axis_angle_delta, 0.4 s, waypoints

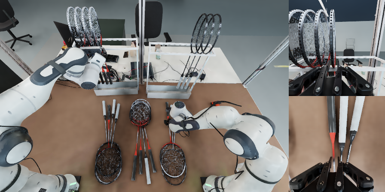R 450 -252 30, -4 0 -100, -3 -100 0, 24. L 775 312 604, 100 7 0, 7 -100 1, 29. Camera 6 8 1116, 58 -2 -81, 1 -100 3

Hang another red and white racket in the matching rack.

right position: 0.9 0.5 -1.5; rotation: -0.08 -0.56 0.82 0.7; gripper: 2.1
left position: -8.1 -1.4 0.4; rotation: -0.64 -0.15 0.75 0.2; gripper: 3.0
